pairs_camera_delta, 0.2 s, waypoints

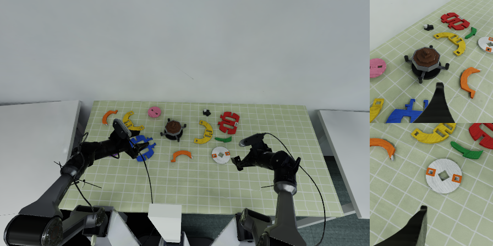R 242 130 841, -26 4 96, 90 -34 26, 99. L -175 63 835, 68 -17 71, 62 66 -43, 61. Camera 944, 2 -55 -83

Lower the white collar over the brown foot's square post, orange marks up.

R: position x=-20 y=+5 z=+52 rotation rx=-6.5 ry=+4.5 rz=+2.6 grip=+1 | L: position x=+23 y=+1 z=+12 rotation rx=+0.3 ry=-9.1 rz=-5.3 grip=-1
